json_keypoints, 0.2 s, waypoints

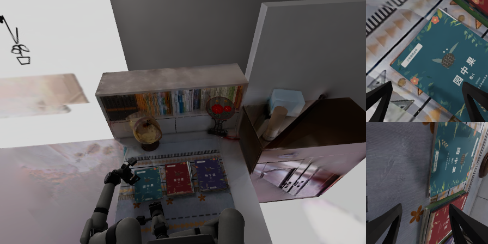R 318 136 75, 68 17 -71, 69 17 70, 61. L 533 279 92, 36 -44 -82, -73 -68 4, 90. Camera -113 -13 1204, 70 -4 -71, -8 -100 -3
{"right": {"points": [236.4, 115.0, 160.6, 290.2, 129.2, 46.9, 346.0, 142.6, 103.6]}, "left": {"points": [489.9, 331.2, 190.7, 493.0, 241.2, 94.2, 573.5, 316.0, 89.7]}}

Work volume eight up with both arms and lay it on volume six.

{"right": {"points": [231.4, 127.9, 154.1, 280.1, 140.3, 37.9, 338.1, 155.1, 91.6]}, "left": {"points": [489.9, 331.3, 190.6, 493.2, 241.4, 94.2, 573.3, 315.8, 89.6]}}
